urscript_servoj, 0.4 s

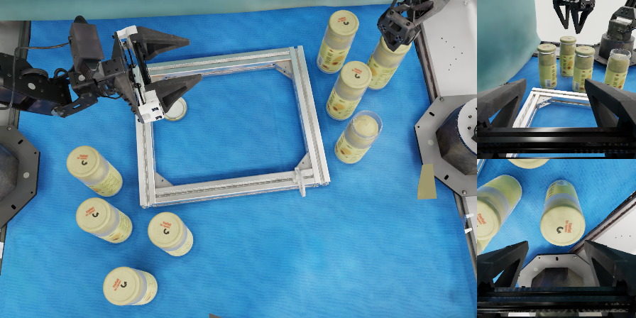R joints -48 -23 37 1 76 -1, 163 -315 179, -1 0 -100, 69 -73 -1, 62. L joints 16 -3 57 2 -54 -1, 112 55 210, 26 -97 0, -97 -26 0, 62. Camera -255 -12 784, 32 -1 -95, -6 -100 -1
servoj([-0.8321, -0.4097, 0.6475, 0.0149, 1.3333, -0.0206]) # right
rq_move(6) # right
servoj([0.2843, -0.0576, 1.0028, 0.0385, -0.9507, -0.0235]) # left
rq_move(4) # left

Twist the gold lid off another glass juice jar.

servoj([-0.8439, -0.4086, 0.6375, 0.0126, 1.3334, -0.0224]) # right
rq_move(0) # right
rq_move(0) # left
